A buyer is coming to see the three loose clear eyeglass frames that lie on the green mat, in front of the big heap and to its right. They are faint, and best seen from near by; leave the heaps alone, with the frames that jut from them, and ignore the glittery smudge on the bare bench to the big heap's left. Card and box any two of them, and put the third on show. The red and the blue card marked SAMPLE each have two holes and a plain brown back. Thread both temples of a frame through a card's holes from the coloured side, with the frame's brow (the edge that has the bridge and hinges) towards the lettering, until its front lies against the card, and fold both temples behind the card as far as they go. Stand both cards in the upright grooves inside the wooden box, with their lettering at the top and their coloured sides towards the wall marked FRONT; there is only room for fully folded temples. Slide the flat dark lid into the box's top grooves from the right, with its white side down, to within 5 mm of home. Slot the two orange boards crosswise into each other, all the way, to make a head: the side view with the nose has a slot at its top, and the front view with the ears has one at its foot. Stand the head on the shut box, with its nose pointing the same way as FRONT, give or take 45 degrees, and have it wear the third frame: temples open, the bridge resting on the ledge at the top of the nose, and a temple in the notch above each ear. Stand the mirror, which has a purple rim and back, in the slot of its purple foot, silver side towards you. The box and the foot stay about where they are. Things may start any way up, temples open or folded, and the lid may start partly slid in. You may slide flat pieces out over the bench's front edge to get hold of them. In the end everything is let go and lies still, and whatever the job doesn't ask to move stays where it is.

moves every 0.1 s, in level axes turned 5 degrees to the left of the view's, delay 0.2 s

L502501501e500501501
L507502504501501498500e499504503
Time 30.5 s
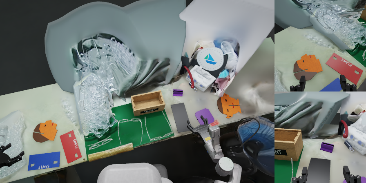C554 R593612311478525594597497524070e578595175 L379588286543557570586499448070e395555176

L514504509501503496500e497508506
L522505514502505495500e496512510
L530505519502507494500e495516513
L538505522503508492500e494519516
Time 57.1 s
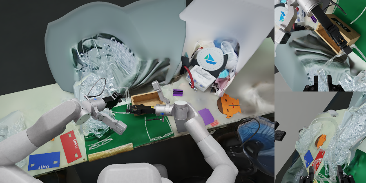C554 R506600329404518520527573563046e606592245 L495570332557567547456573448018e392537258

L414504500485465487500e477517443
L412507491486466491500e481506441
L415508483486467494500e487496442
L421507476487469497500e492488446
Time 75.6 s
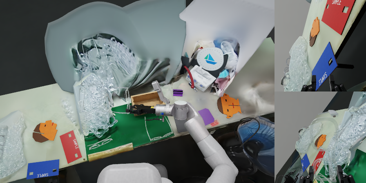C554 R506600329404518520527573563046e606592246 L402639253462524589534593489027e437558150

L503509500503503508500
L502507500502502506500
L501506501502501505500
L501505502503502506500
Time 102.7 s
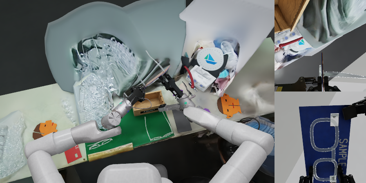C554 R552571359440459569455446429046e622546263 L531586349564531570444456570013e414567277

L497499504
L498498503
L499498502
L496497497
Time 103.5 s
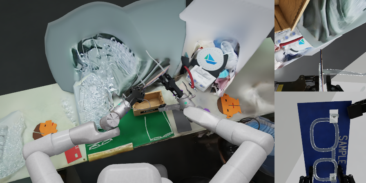C554 R552571359440459569455446429046e622546263 L528584347564531571444455570014e411566275

L495489501499504499500
L494485506500504499500
L494485506500504499500
L494485506499504499500
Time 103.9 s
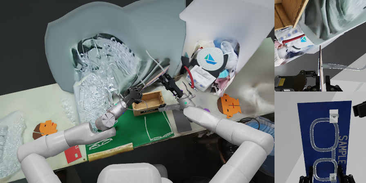C554 R552571359440459569455446429046e622546263 L526581346567531567447457573011e408564273

L496490505
L496493509500504499500
L497497510499508499500
L492497515499507499500
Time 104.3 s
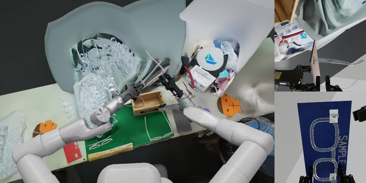C554 R552571359440459569455446429046e622546263 L525577348572531562451459577011e406561273

L493497513499506499500
L495498510499504500500
L497502507499503500490
L498506505499503499490
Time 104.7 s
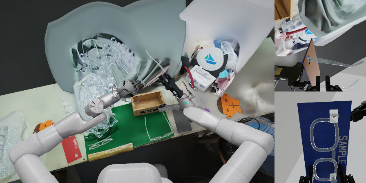C554 R552571359440459569455446429046e622546263 L523576353578531555458461582011e405559273

L499508505499503500500
L499509504499503500500
L500507503
L499507503499502500500
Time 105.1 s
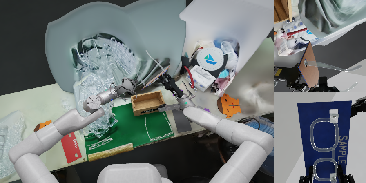C554 R552571359440459569455446429046e622546263 L522578355581530551461462584000e406559273

L500507501499503500500
L499506502
L500506502499502500500
L501507501e501495502
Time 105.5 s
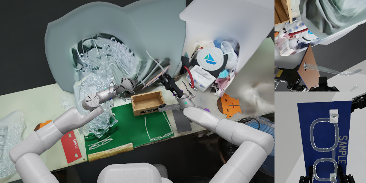C554 R552571359440459569455446429046e622546263 L521579356582530549463462585000e406558274

L500507502499502500500e501495502
L499504502
L499504503500502500500
L500504501
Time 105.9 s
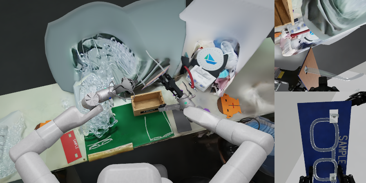C554 R552571359440459569455446429046e622546263 L521581357583531547465463586000e407558274

L500505502499502500500
L500505501
L500505502499502499500
L501504500
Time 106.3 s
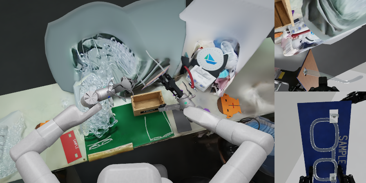C554 R552571359440459569455446429046e622546263 L521582358584531544467463587000e407558275

L500504500
L501503499
L501503499
L501503498
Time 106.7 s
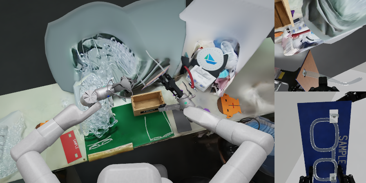C554 R552571359440459569455446429046e622546263 L521583358585530543468464588000e407558275

L501502498
L501501499
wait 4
L503504504
L506507508501499501500
L507508510
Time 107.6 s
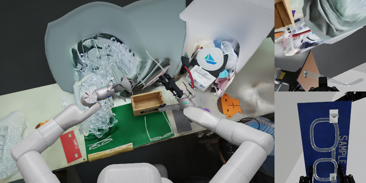C554 R552571359440459569455446429046e622546263 L522584359585530543468464588000e409559276

L507507510
L508500508
L509493505
L510488505
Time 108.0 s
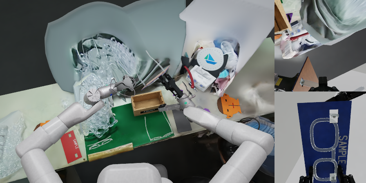C554 R552571359440459569455446429046e622546263 L524586362585531544468463587000e412559278

L508487505
L509487504e506490506
L510486503e506489506
L510486503
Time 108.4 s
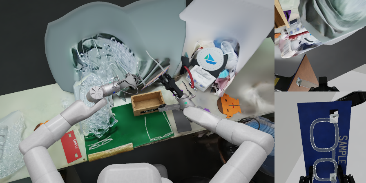C554 R552571359440459569455446429046e622546263 L529582363585531543468464588000e415557280

L510487502
L506491502
L507490501
L510490500
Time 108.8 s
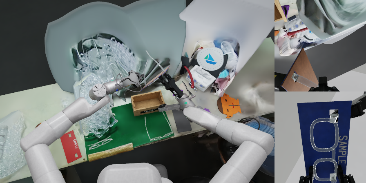C554 R552571359440459569455446429046e622546263 L532579363585531543468464588000e417555282

L513489498
L514489497
L509492498
L509492497
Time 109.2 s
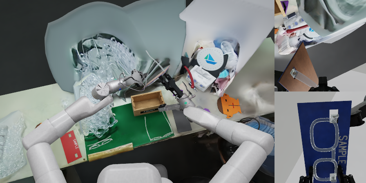C554 R552571359440459569455446429046e622546263 L537576363585531544468464588000e419555283

L510493497
L514492495
L512493495
L511495494
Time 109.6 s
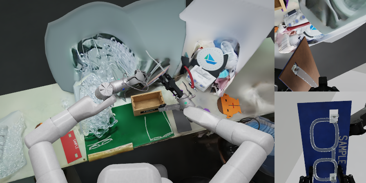C554 R552571359440459569455446429046e622546263 L540575362584531544468464587000e421554284

L510497494
L502494494
L496490492
L493487491
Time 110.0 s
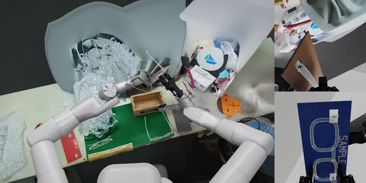C554 R552571359440459568456446428046e622546263 L542574360584531545467463587000e422554284

L492487491
L494491496
L499490502
L505486502
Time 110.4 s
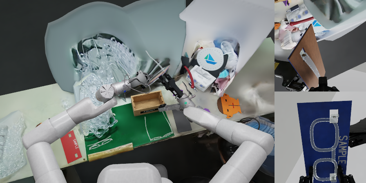C554 R552571359440459569455446429046e622546263 L540571357585531544468464588000e419553284

L507483503
L507483503
L507484504
L505487503
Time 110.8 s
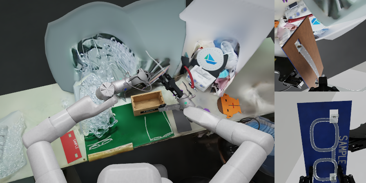C554 R552571359440459569455446429046e622546263 L542566358585531544468464588000e421551284

L506488503
L507487503
L509485503
L509484504
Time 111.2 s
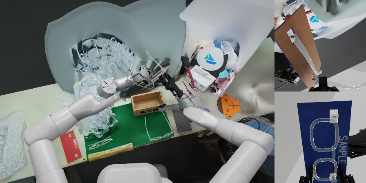C554 R552571359440459569455446429046e622546263 L545563359585531543468464588000e423549286

L509485504
L508485504
L506488503
L506488504
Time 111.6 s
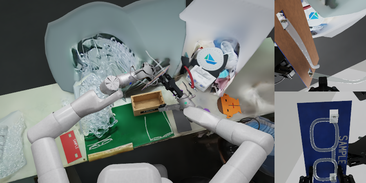C554 R552571359440459569455446429046e622546263 L548558360585531543468464588000e427547287

L508487505
L509486505
L510486505
L509486505
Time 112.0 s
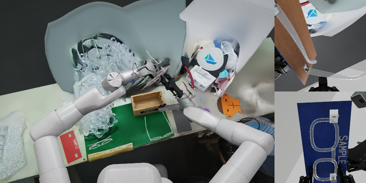C554 R552571359440459569455446429046e622546263 L552554362585531544468464588000e431545289

L507488503
L505496506
L505503510
L505506513
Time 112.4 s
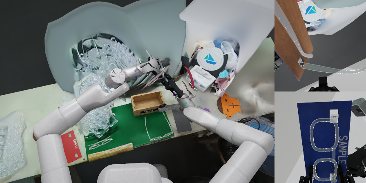C554 R552571359440459569455446429046e622546263 L554551363585531543468463588000e434543290

L504507510
L497508505
L491509502
L488510502
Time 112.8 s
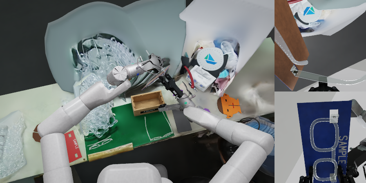C554 R552571359440459569455446429046e622546263 L556554367585530544468463587000e436544290

L488510501
L493507500
L493507499
L491509498
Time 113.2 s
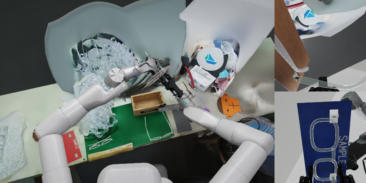C554 R552571359440459569455446429046e622546263 L552557367585531544468463587000e433546289

L488512499
L489512499
L492511497
L493511496
